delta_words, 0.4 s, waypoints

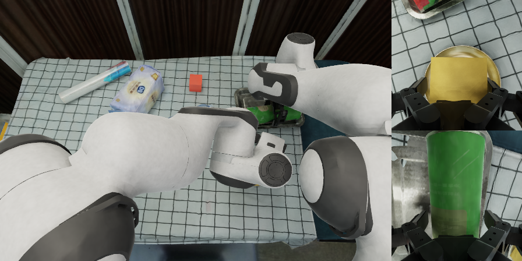R 284 803 414, 2 98 -18, 15 -18 -97, 85. L 198 789 225, 11 94 32, 92 3 -39, 85. Camera 836, 0 92 40, 100 0 0

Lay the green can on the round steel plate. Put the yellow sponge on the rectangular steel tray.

R left 1 down 4 away 1 tipaway 2 L right 6 up 1 away 1 tipright 2
